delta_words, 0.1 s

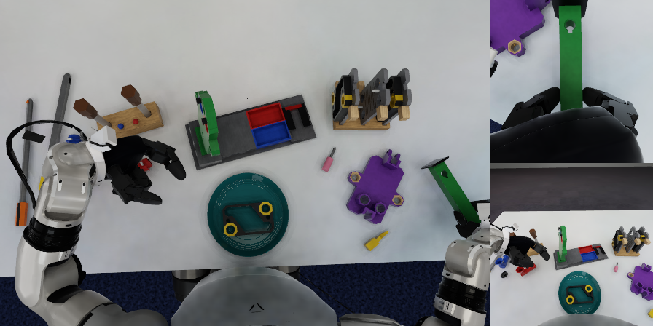R 468 644 27, -18 92 35, 89 0 46, 27, tips -12 65 124, -13 100 122, -48 41 56. L -121 501 63, 81 11 -58, 41 59 69, 53, tips 12 46 125, 13 110 133, 47 35 55. Camera 692, 1 98 20, 100 -1 0

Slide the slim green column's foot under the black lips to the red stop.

R tipaway 0 close 14t500500500 L right 10 down 3 near 12 tipnear 7 cw 7 tipright 4 close 9t500501500i500499500
